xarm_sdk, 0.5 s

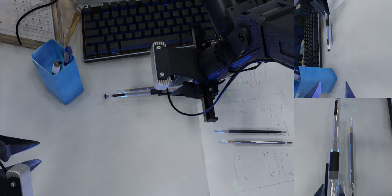R 421 -11 45, 9 60 -80, 98 9 18, 15. L 267 210 113, 57 -66 -49, -63 3 -78, 26. Camera -5 0 715, 52 5 -85, 1 -100 -6
right.set_servo_cartesian([421.3, -11.0, 45.3, 167.5, -35.3, 102.4])
right.set_gripper_position(141)
left.set_servo_cartesian([266.6, 210.3, 112.8, -122.0, -23.5, -125.3])
left.set_gripper_position(248)

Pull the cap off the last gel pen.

right.set_servo_cartesian([346.6, 3.3, 77.6, 165.0, -37.2, 99.3])
right.set_gripper_position(0)
left.set_servo_cartesian([266.8, 210.5, 112.7, -122.0, -23.4, -125.2])
left.set_gripper_position(251)
